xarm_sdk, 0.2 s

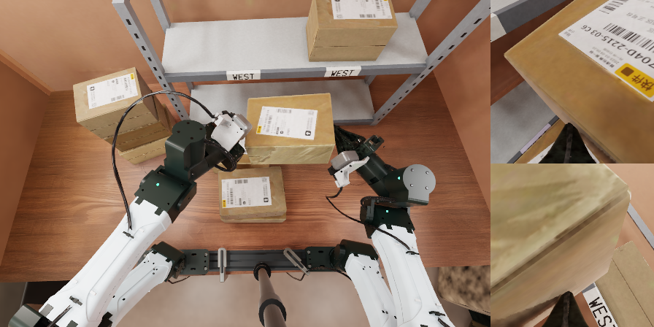R 298 -186 299, 79 60 11, 23 -45 86, 0. L 309 27 283, 65 -64 -40, -74 -66 -15, 0. Camera 50 10 786, 33 3 -94, -2 -100 -4
right.set_servo_cartesian([297.9, -186.4, 299.3, 83.0, -29.6, 130.5])
right.set_gripper_position(0)
left.set_servo_cartesian([308.5, 27.4, 283.1, -159.1, -64.7, -67.4])
left.set_gripper_position(0)

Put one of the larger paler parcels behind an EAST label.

right.set_servo_cartesian([329.2, -221.3, 256.8, 86.6, -27.9, 129.7])
left.set_servo_cartesian([336.8, -18.7, 258.8, -157.2, -65.7, -66.4])
